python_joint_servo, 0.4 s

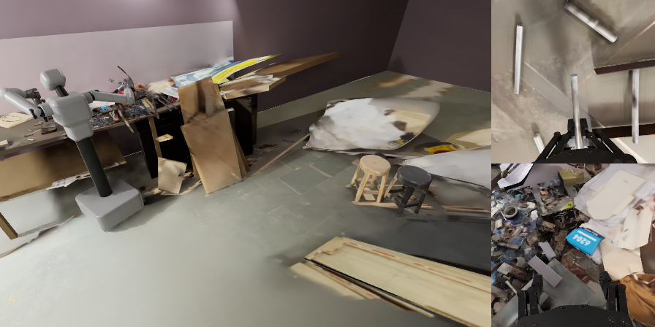R joints -46 61 65 -87 35 29 71, 359 -543 144, 72 40 -57, 48 -88 -1, 72. L joints -114 14 128 -75 -42 24 -68, 480 84 47, 0 1 -100, -93 36 0, 7. Camera -2399 723 1097, 49 -66 -57, -80 -60 0
right.servo_j([-0.800, 1.065, 1.133, -1.510, 0.612, 0.508, 1.247])
right.gripper.move(0.072)
left.servo_j([-1.996, 0.242, 2.228, -1.302, -0.739, 0.423, -1.187])
left.gripper.move(0.007)

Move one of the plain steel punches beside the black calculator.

left.servo_j([-1.982, 0.192, 2.261, -1.220, -0.766, 0.381, -1.191])
left.gripper.move(0.000)
